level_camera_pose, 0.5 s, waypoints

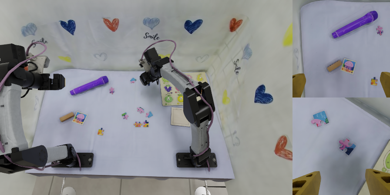R 24 798 542, -23 91 34, 82 0 57, 55. L -399 599 381, 0 89 47, 100 -1 1, 94. Camera 907, 1 89 46, 100 -1 0
R506700385477591534582500557055 L400650345500589547600499501094

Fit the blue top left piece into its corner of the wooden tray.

R483716398470592526567501574054
